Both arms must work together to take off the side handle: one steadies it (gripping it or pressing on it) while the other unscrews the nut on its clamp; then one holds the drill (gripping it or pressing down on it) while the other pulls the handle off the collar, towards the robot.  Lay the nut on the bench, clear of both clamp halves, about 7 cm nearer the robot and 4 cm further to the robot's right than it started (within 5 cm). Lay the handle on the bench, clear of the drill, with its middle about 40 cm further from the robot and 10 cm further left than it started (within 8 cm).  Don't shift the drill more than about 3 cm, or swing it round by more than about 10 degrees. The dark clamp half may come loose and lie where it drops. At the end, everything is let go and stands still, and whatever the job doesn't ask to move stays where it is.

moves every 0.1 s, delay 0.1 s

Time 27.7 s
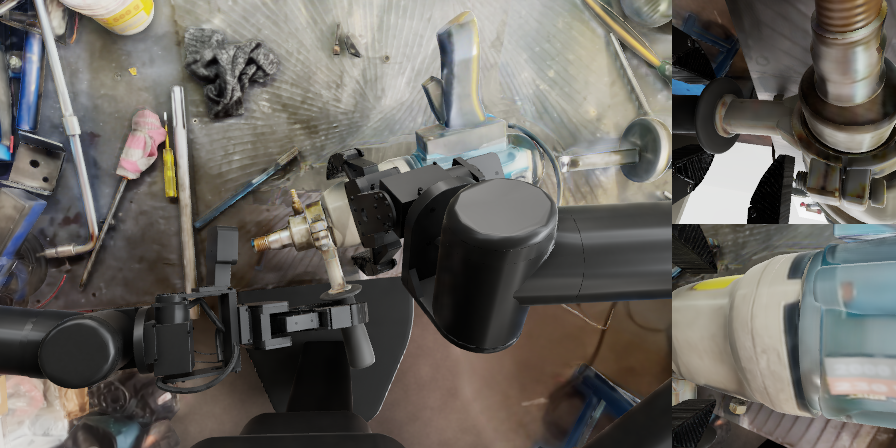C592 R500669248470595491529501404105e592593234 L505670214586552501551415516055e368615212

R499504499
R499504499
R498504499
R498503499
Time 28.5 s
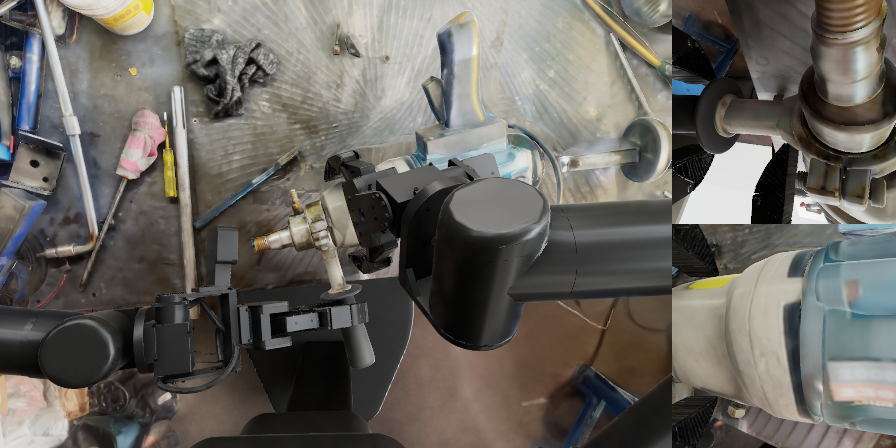C592 R500670248470595492529501404098e591594235 L505670214586552501551415516055e368615212

R500501499499500500476
R500501499499500500476
R500501499500500500476
hold
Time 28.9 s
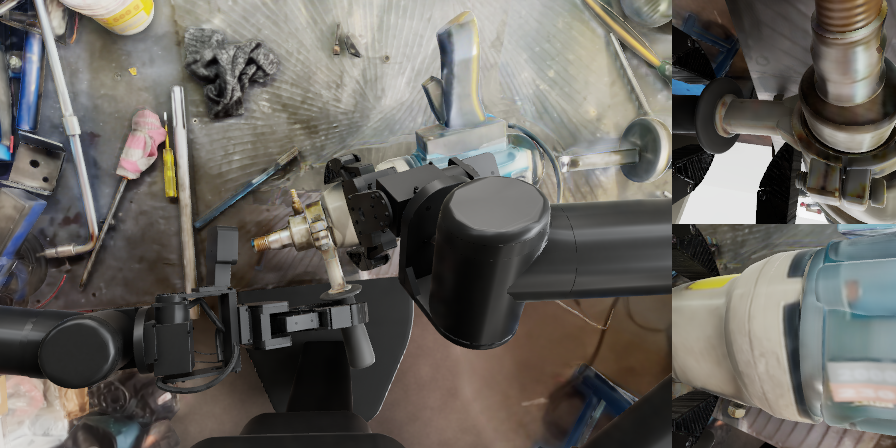C592 R500670248470595491529501404095e591594235 L505670214586552501551415516055e368615212

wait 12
L502499495
L504499490
L505498484
L506498479
L507497476499503499490
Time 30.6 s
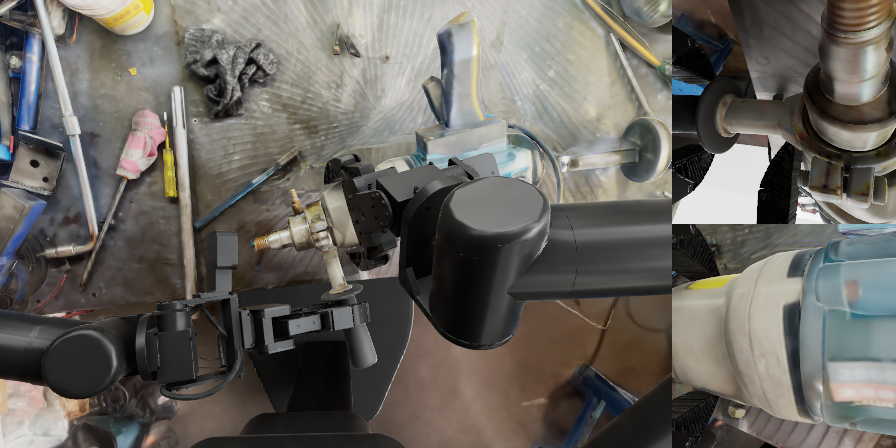C592 R500670248470595491529501404094e591594235 L506670214585552505551415516055e369617213

L507496474498503499490
L504498485
L502499488
L502499488e500508497
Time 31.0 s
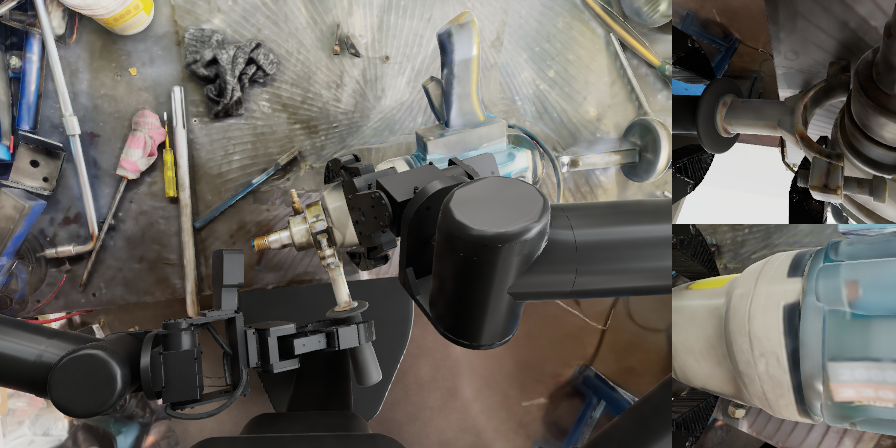C592 R500670248470595491529501404094e591594235 L508669208586552503551415516055e370619214

L503499489e500509497
L503498491
L503498491
L502498493
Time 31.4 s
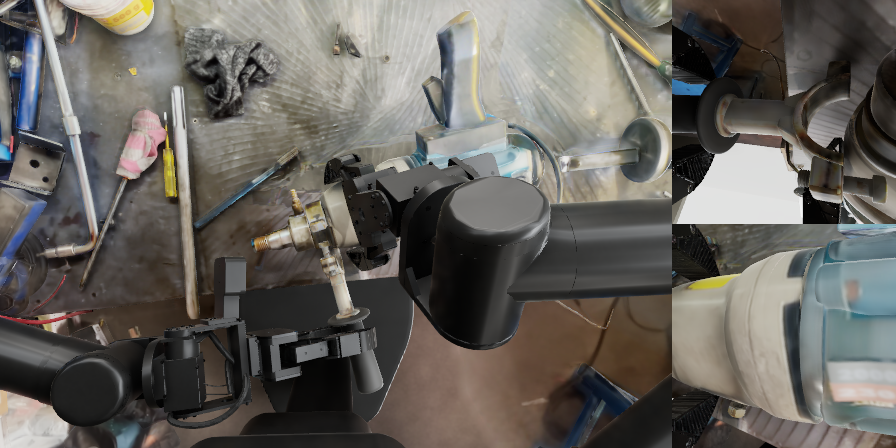C592 R500670248470595491529501404094e591594235 L508669205586552503551415516055e370622214

L501499494
L500499495
L500499495
L501499495
L501499495
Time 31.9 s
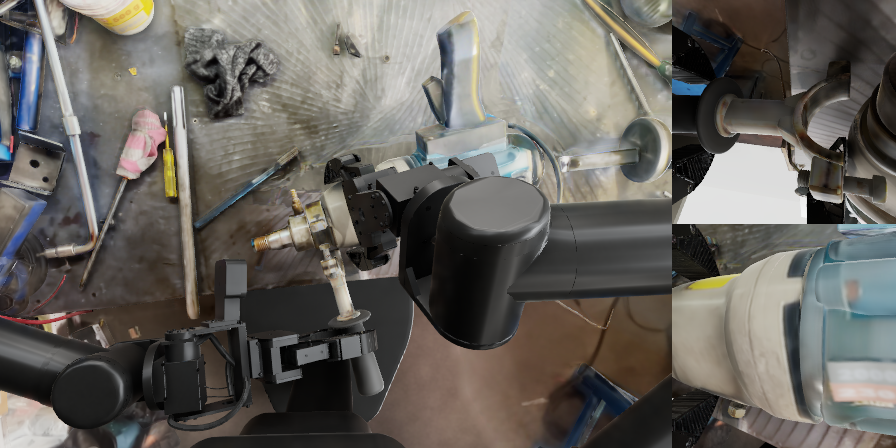C592 R500670248470595491529501404094e591594235 L508669205586552503551415516055e371622214

L500499497
hold
hold
hold
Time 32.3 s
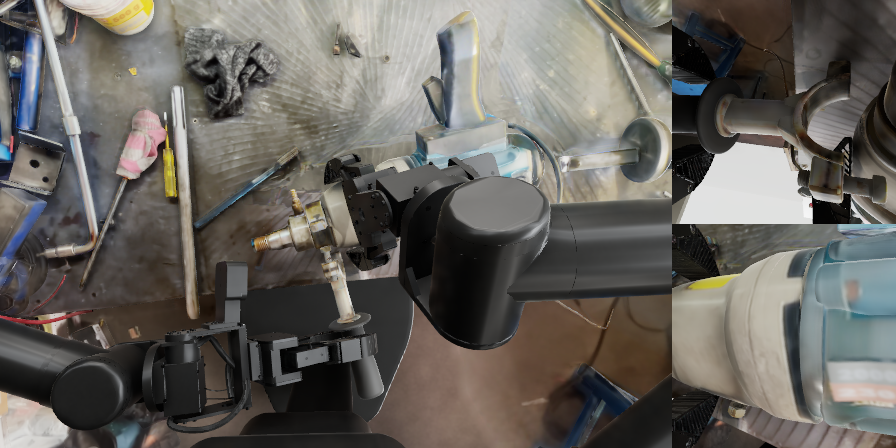C592 R500670248470595491529501404094e591594235 L508669204586552502551415516055e370622213

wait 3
L502490501495497495490
L504480501489493489490
L500474504489493489490
L495473505489496492490
L492468506498502497490
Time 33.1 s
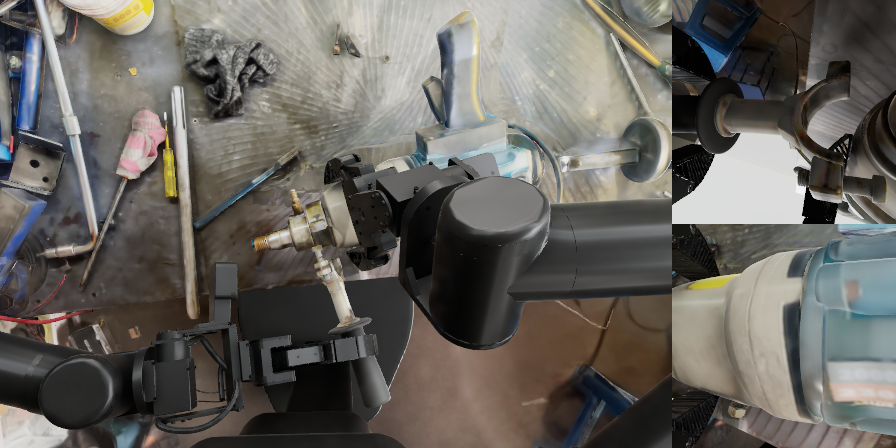C592 R500670248470595491529501404094e591594235 L509661204591541501539414533055e367620208

L491465506507507500490
L487462508514510502490
L483463513517511503490
L477468521519510504490
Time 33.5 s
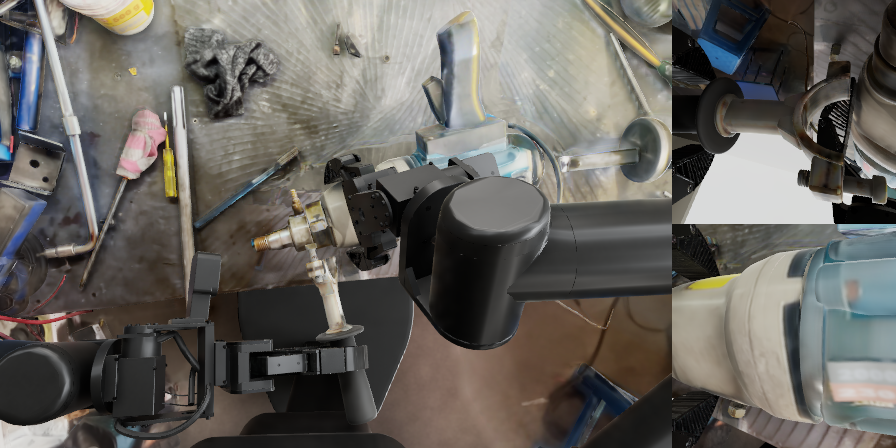C592 R500670248470595491529501404094e591594235 L504647205591542494542412521055e362610202

L472475527519508505490
L473484533516507505490
L476491535513507505490
L480494531510505505490
